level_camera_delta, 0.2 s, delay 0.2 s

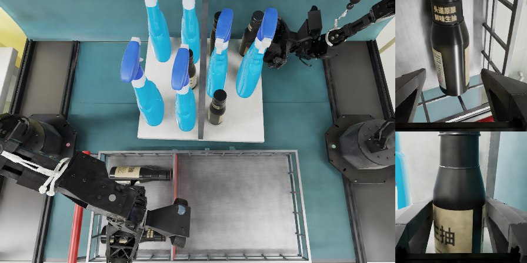R 154 561 445, -96 -27 1, 2 -5 100, 41. L -160 571 -76, -19 93 -32, -5 -33 -94, 53. Camera 688, 0 96 28, 100 0 0

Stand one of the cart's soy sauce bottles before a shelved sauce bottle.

R500506495496500500459 L500500500500500500499
